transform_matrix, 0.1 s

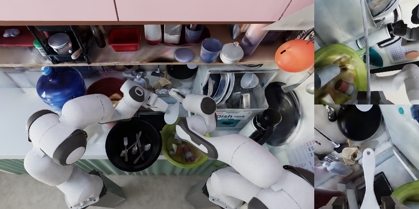R 397 -151 373, 58 24 -78, -32 -81 -49, 39. L 356 -69 313, -32 -81 -48, -45 -31 83, 3. Camera -135 -12 1233, 51 0 -86, 0 -100 0
right matrix: 0.751 -0.325 0.576 0.397 -0.536 -0.809 0.243 -0.151 0.387 -0.490 -0.781 0.373; gripper: 0.039
left matrix: 0.830 -0.453 -0.325 0.356 -0.490 -0.314 -0.813 -0.069 0.267 0.834 -0.483 0.313; gripper: 0.003

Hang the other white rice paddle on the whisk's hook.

right matrix: 0.751 -0.325 0.574 0.395 -0.534 -0.811 0.240 -0.152 0.388 -0.487 -0.782 0.373; gripper: 0.038
left matrix: 0.841 -0.438 -0.317 0.350 -0.479 -0.334 -0.812 -0.055 0.250 0.835 -0.491 0.312; gripper: 0.000
